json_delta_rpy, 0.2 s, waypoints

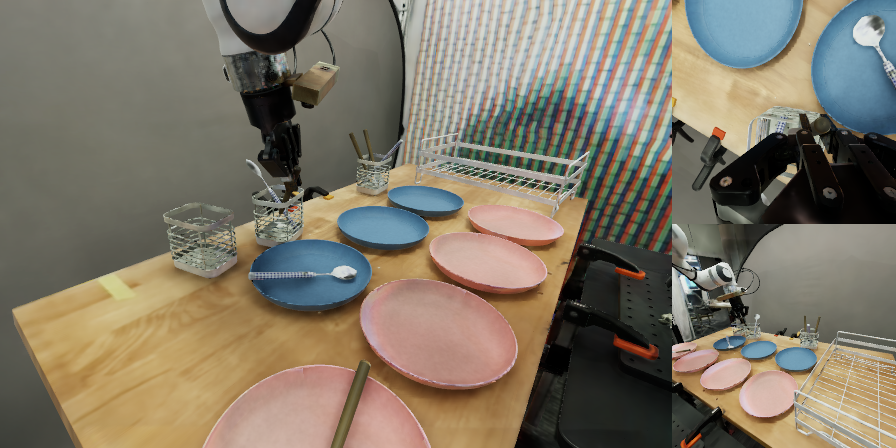R 652 253 141, -2 -29 -96, -46 85 -25, 13. Camera 230 630 319, 59 -69 -42, -75 -66 3

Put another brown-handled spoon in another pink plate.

{"arm": {"position": {"x": -11.7, "y": -6.8, "z": 59.0}, "rotation": {"roll": 0.9, "pitch": -0.3, "yaw": -0.3}, "grip": 0.00}}
